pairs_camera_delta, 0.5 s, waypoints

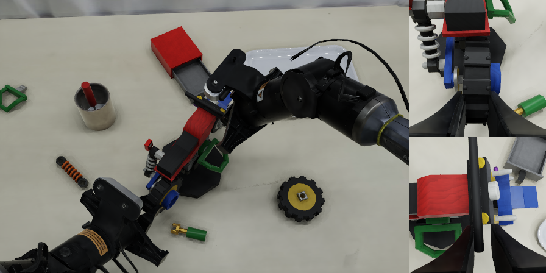R 45 -35 668, -39 12 91, 56 -76 34, 15. L -96 121 662, 46 -27 85, 79 56 -25, 21. Camera 737, 4 -47 -88

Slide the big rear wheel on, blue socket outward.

R: position x=+0 y=+0 z=-1 rotation rx=-0.1 ry=+0.2 rz=+0.5 grip=+19 | L: position x=-6 y=-5 z=+4 rotation rx=-0.5 ry=-0.6 rz=-2.5 grip=-21
